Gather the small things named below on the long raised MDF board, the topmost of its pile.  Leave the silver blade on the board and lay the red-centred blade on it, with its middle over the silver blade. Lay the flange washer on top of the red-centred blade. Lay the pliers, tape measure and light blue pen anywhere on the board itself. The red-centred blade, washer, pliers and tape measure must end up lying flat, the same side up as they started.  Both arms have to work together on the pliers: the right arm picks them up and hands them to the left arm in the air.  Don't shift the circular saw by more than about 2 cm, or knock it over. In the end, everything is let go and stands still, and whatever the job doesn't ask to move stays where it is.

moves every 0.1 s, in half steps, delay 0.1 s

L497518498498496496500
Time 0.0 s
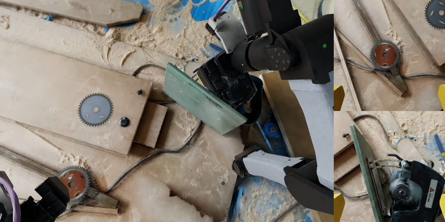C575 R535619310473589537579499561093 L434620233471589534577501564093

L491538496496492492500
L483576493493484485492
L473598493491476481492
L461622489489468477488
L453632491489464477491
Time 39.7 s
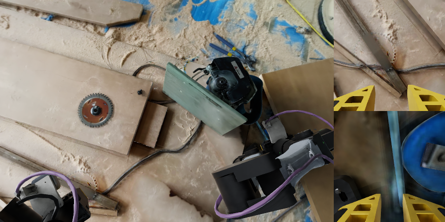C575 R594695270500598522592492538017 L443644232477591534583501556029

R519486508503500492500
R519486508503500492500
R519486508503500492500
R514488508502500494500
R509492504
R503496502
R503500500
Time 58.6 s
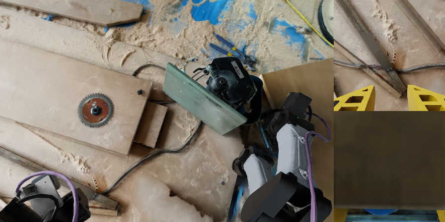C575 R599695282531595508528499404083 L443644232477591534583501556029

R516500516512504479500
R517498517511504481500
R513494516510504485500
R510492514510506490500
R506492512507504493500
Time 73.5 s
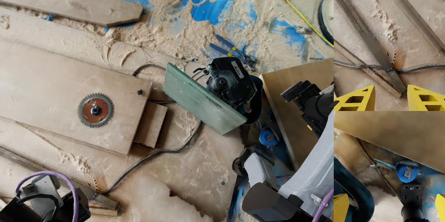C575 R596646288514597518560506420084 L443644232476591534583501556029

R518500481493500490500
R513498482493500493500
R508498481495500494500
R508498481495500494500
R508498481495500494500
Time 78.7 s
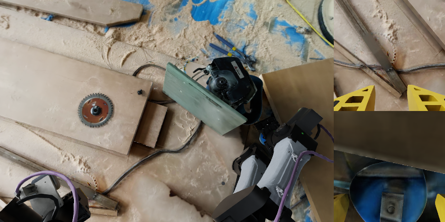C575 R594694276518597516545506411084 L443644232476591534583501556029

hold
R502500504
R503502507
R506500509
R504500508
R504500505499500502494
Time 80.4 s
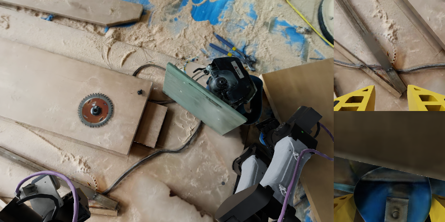C575 R594694277518597517546507411067 L443644232476591534583501556029

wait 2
R500492497503498502490
R496486495505494503490
R492480494507492505490
R486474495507488507490
R482470497509486509490
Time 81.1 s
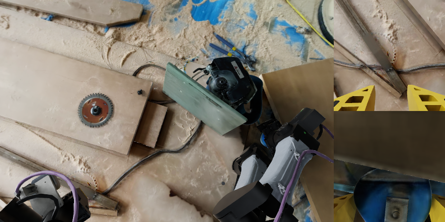C575 R595693276517597516545507411067 L443644232476591534583501556029

R481466496509484509490
R479462495509484509490
R478458497507484510490
R478452497507484510490
R478448497509484511490
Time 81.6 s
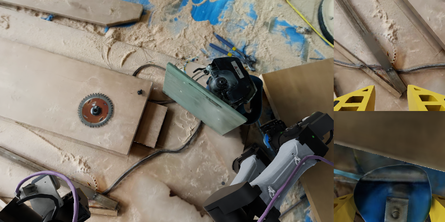C575 R595687275514597520549511413067 L443644232476591534583501556029

R478442497509484511490
R478440497509484511490
R477430501509490511490
R479422502512498511490
R474402513515504510490
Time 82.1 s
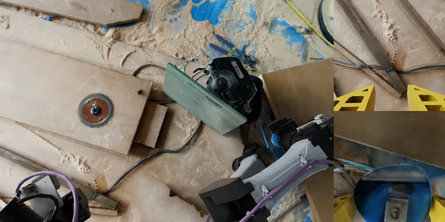C575 R596674274513596525551515415067 L443644232476591534583501556029

R467386518516508509490
R445372532519490504490
R425368543520472500490
R403376546520448497490
R395384543517434493490
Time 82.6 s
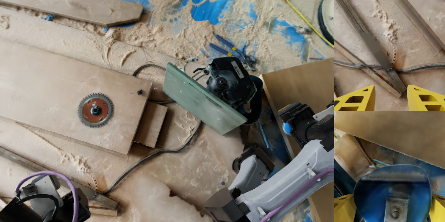C575 R591648281517591537561520423067 L443644232476591534583501556029

R392402534514426488490
R398416530510424485490
R401434522509424484490
R406444521507426483490
R401460515506424482490
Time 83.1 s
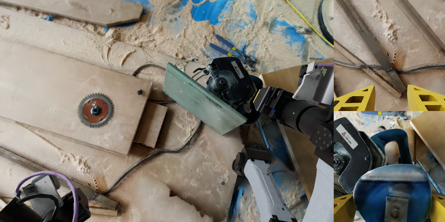C575 R568627289497585553595519476067 L443644232476591534583501556029

R394468511505422479490
R384482501503422478490
R377488496503422478490
R369498490501428481490
R362504490500430483490
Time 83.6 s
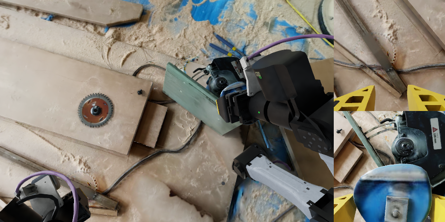C575 R542623289477587543592506538067 L443644232476591534583501556029

R356520488498438486490
R353530493499444492490
R351548495497450498490
R354554494495456504490
R353564489494456508490
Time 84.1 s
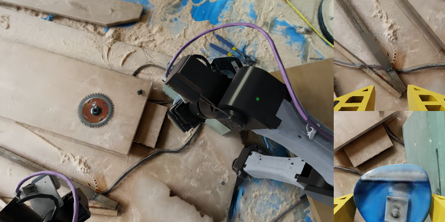C575 R513633287476594525571499571067 L443644232476591534583501556029

R351578482493456510490
R351588475496452512490
R352592470498452513490
R351592468501450516490
R351592465504450518490
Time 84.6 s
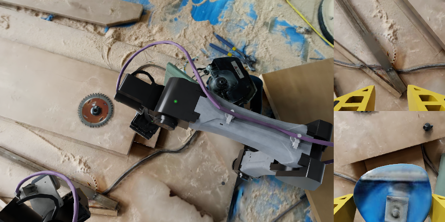C575 R487650284472595515550501586067 L443644232476591534583501556029

R361588465508454520490
R371584464509458521490
R407574473506468519490
R434568482504476518490
R464558489502484514490
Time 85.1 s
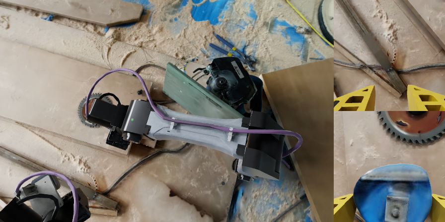C575 R466669279464593512529500596067 L443644232476591534583501556029

R474550491502488511490
R478540489500490510490
R481534489499492509490
R485522487498492506490
R488514486498492506490
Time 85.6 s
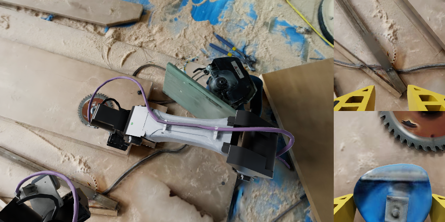C575 R463677280461591512527499596067 L443644232476591534583501556029

R490510486497492505490
R493510485498492503490
R494512484498492503490
R496512485498492503490
R496508485496492502520
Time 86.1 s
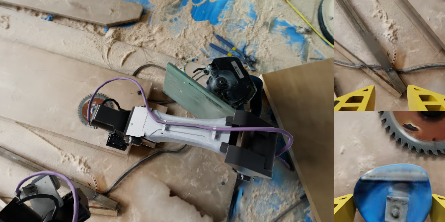C575 R463678280460591512526499596067 L443644232476591534583501556029

R495502489499494502520
R495498497499498502518
hold
R503502500
R504502501
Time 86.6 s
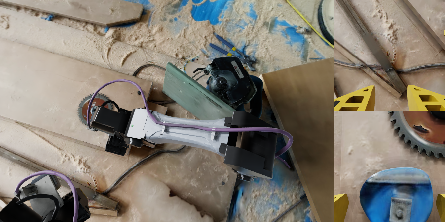C575 R462678278458590510524500597086 L443644232476591534583501556029

R504502501
R504502501
R504502501
R504502501
R504502501
R504502501
R504502501
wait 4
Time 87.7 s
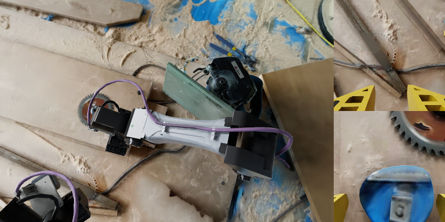C575 R462679278459590510524500597086 L443644232476591534583501556029

hold
hold
R499480502
R499462502
R500434503
R505414503
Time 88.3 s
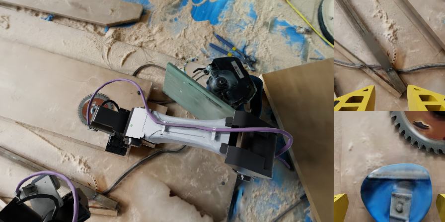C575 R462677278460591509524500597086 L443644232476591534583501556029

R548398512497512498500
R591386521493522495500
R629372526492530494500
R648362534492536497500
R654368529494538498489
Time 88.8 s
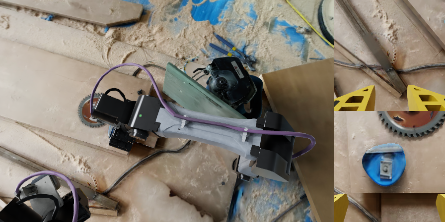C575 R473661281464593510532502595086 L443644232476591534583501556029

R658382519496536495489
R661392512499532494484
R662396510505528496489
R669402507512524496484
R675408509518520498489
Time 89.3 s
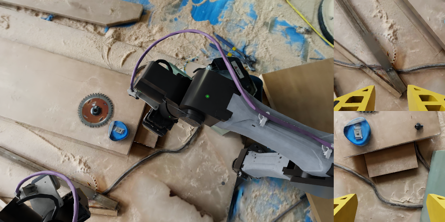C575 R500638286466593517551503586063 L443644232476591534583501556029

R681424511521524498484
R684440514522526496489
R684462511522534496483
R682480510521540495488
R678504502516548494484
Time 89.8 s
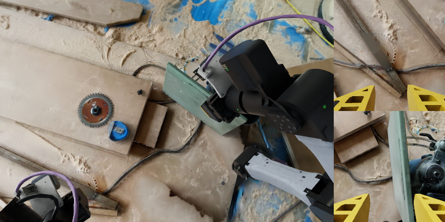C575 R535624291471588537572495569038 L443644232476591534583501556029

R669524493512550494490
R653550479502546494494
R634566470496540495500
R608590462488526499500
R589608461482514504500
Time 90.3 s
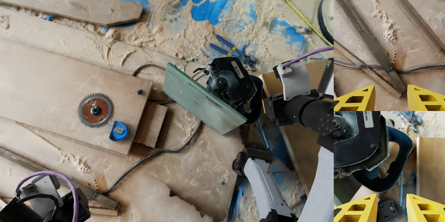C575 R573631290498588548597489524025 L443644232476591534583501556029

R573620459483502507500
R564626462483494507500
R556634469485486507500
R556636473488482504500
R545624478494480501500
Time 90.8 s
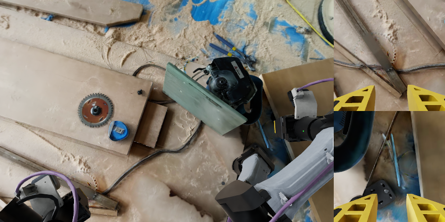C575 R589658279495596528599502510025 L443644232476591534583501556029

R539612483499478494500
R526592491503480490500
R514580498502484487500
R507566500502488487500
R503560502502490487500
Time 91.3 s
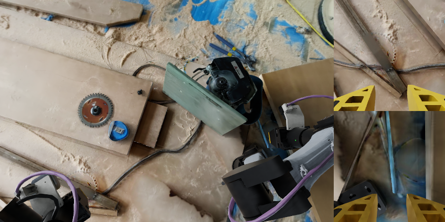C575 R594679276489597523598507517025 L443644232476591534583501556029

R502552501504492488500
R499546502503492490500
R499540502503492490500
R496538502503492490500
R496536499501494491500
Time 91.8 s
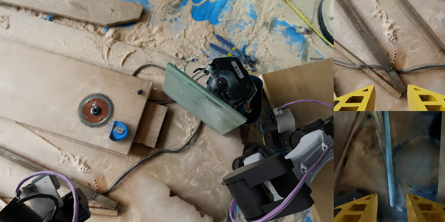C575 R593688276492597523598504520025 L443644232476591534583501556029

R496534499501496491500
R500522500503498492500
R500514500503498492500
R498506499502498494500
R497506498
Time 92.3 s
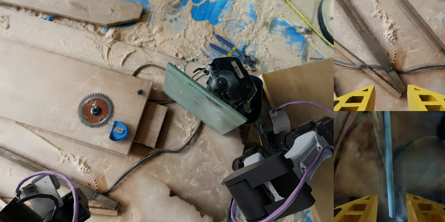C575 R593692276494597523598501522025 L443644232476591534583501556029

R493506495
R493506495
R494506498
R497504498
hold
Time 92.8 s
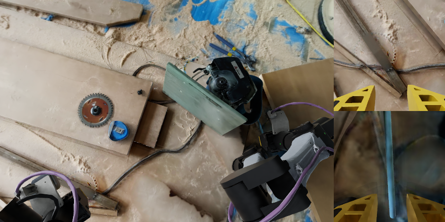C575 R593693276495597523598499522025 L443644232476591534583501556029

hold
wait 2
R500506500
R502510501
R502514501
R503516502
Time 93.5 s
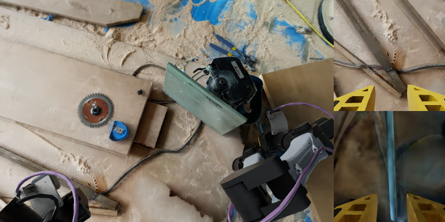C575 R593694276496597523597499522025 L443644232476591534583501556029

R503516502
R502514501
R502514501
R500514500
R500510500
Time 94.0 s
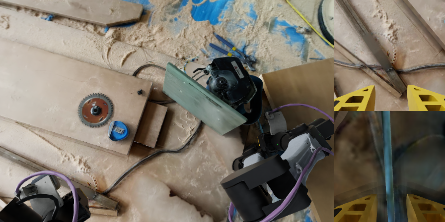C575 R593696276497597524597497522025 L443644232476591534583501556029

R500506500
hold
hold
hold
hold
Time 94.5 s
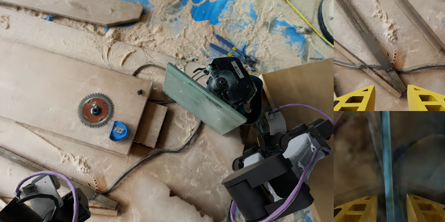C575 R593697276497597524597497522025 L443644232476591534583501556029

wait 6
R498502499499498502495
R498502499499498502495
hold
hold
hold
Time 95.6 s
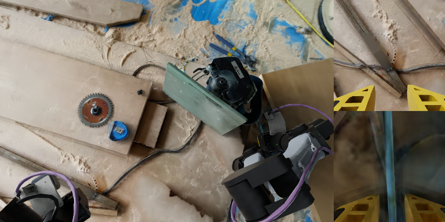C575 R593697276496597524597498522021 L443644232476591534583501556029

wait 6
R501502498500498500480
R501502498500498500480
R501496498500500500494
R503496500500498497495
R503496500498498499495
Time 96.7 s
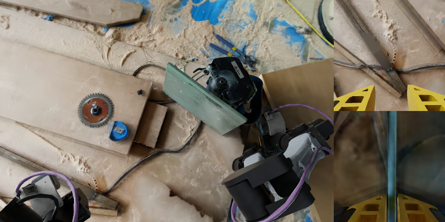C575 R592697276495597524597499523006 L443644232476591534583501556029

R504496501500500497495
R506496499
R506496499
R506496499
R504496501
R504496501
R504496498
R503496500
R503496500
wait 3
R503494500
R500490500
R498486499500502503495
R493484500
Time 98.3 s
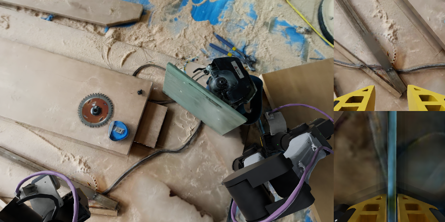C575 R593697275497597523597498523006 L443644232476591534583501556029

R493482500504502505495
R492482501504502505495
R493486503505502503495
R493490503505500503495
R493494503505500503495
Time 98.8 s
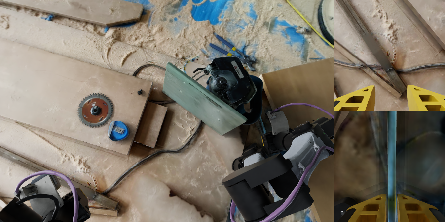C575 R593694275496597522597499522006 L443644232476591534583501556029

R495494504506500502495
R494494505506500502495
R494494505506500502495
R494496505506500502495
R495496507
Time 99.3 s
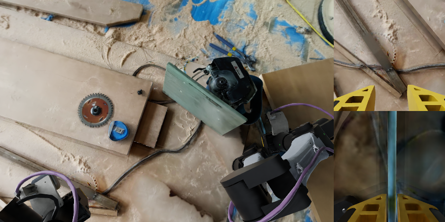C575 R593694275496597522598499522006 L443644232476591534583501556029

R497498505
R497498505
hold
hold
hold
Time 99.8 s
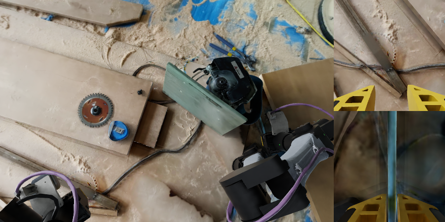C575 R593693275495597524598500522006 L443644232476591534583501556029

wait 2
R503490500500504500495
R504480498500506503495
R506468499502510504495
R504464498501512506495
R500444500501518508495
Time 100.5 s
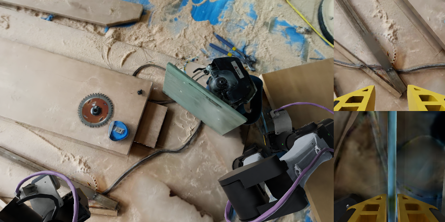C575 R594690276496597526598499520006 L443644232476591534583501556029

R497424505502524511495
R494390515504538515495
R488370521506548519495
R466360530509540519495
R446362535510524517495
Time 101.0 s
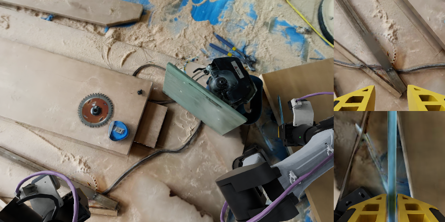C575 R597669280500595532600499504006 L443644232476591534583501556029

R423370539513504512495
R417374537515492506495
R407384537517482504495
R404388538516478502495
R390406537510476503495
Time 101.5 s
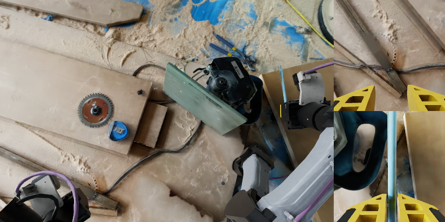C575 R582639290496590544599497515006 L443644232476591534583501556029

R382422534506478502495
R379444529499484502495
R384460532494494501495
R383478537490502497495
R378490541489506495495
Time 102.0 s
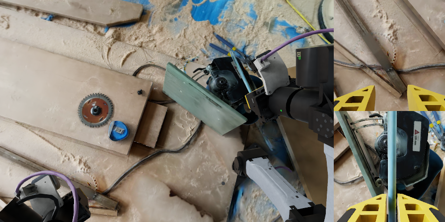C575 R551623292476587543587499550006 L443644232476591534583501556029

R373502537491508491495
R368512534495506489495
R364528529499504487495
R360538528500504486495
R356548533504506491495
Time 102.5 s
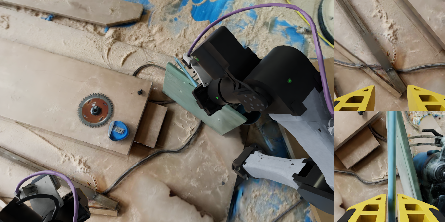C575 R525626293478594527580501561006 L443644232476591534583501556029

R352556539509506494495
R354574543511506495495
R353582545514504498495
R356592550514502500495
R358598554515502503495
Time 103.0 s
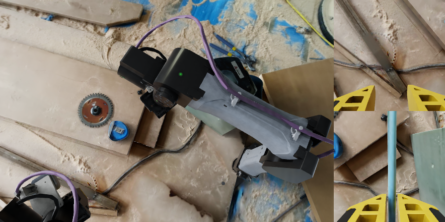C575 R497642294489597520576496565006 L443644232476591534583501556029

R363604562510504507495
R365606566507504510495
R379602566504506512495
R393598561498508513495
R424584549499508512495
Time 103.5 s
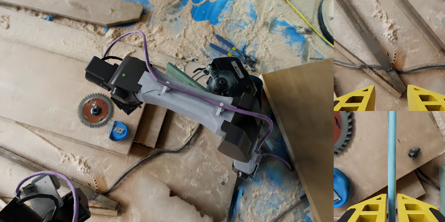C575 R477661301490598518575495566006 L443644232476591534583501556029

R448576539502506511495
R469566530506506509495
R481566523505506506495
R487566518506506502495
R489558519506506502495
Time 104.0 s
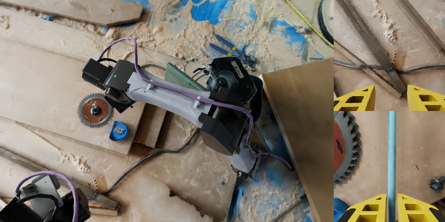C575 R469673305486598515575501566006 L443644232476591534583501556029

R489546519506506502495
R492540519504506501495
R493536517506506499495
R497536515504506498495
R497536515504506498495
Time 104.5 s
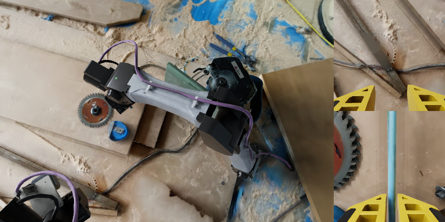C575 R468675305484597516575501566006 L443644232476591534583501556029

R497538515504506498495
R500534514502506497495
R501524513502504497495
R502508511504504498514
R501498508506502499513
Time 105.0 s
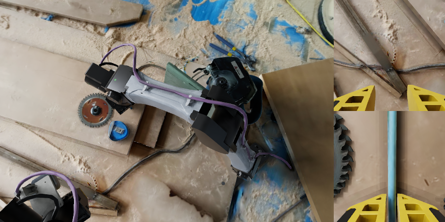C575 R467680306485598516576501565007 L443644232476591534583501556029

R504498505503502500510
R504498501
R503498500
R501494498
R500494500
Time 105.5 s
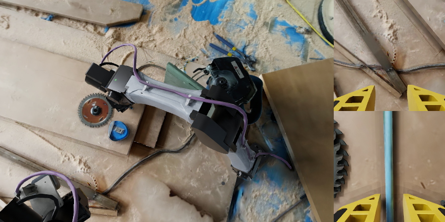C575 R467681307486597517577500564018 L443644232476591534583501556029

R501494498
R501494498
R501494498
R501494498
R500494500
R501494498
R501494498
R501496498
R500476500
R498458499
R501430498503498502500
R502408497505496503500
R534382487518484503500
R561356480528474505500
R584336482534466507500
